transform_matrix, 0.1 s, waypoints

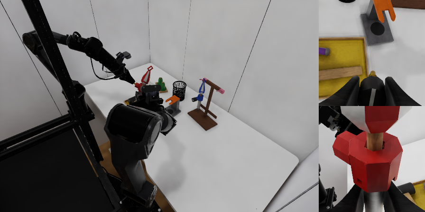R 204 -3 249, 14 99 -8, 96 -15 -25, 18. L 234 118 245, 55 -30 -78, -20 -95 22, 22. Camera -83 -512 696, 46 59 -67, 79 -61 0
right matrix: 0.260 0.956 0.137 0.204 0.037 -0.151 0.988 -0.003 0.965 -0.251 -0.075 0.249; gripper: 0.018
left matrix: 0.808 -0.204 0.553 0.234 -0.038 -0.954 -0.297 0.118 0.588 0.219 -0.778 0.245; gripper: 0.022

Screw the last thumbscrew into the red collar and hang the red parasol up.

right matrix: 0.271 0.954 0.127 0.198 0.022 -0.138 0.990 -0.005 0.962 -0.266 -0.059 0.256; gripper: 0.000
left matrix: 0.785 -0.249 0.568 0.199 -0.044 -0.936 -0.350 0.101 0.619 0.250 -0.745 0.280; gripper: 0.000
